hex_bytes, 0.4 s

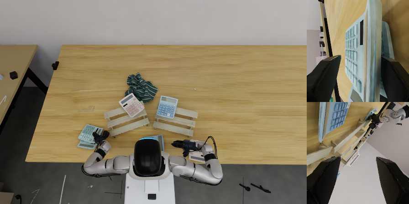R 126 1042 321, -92 31 24, -39 -78 -49, 46. L -409 1147 414, -60 49 63, 45 86 -24, 46. Camera 1192, 0 86 51, 100 0 0

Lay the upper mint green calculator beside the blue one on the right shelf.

8008008008008008007248048017FF800800800720
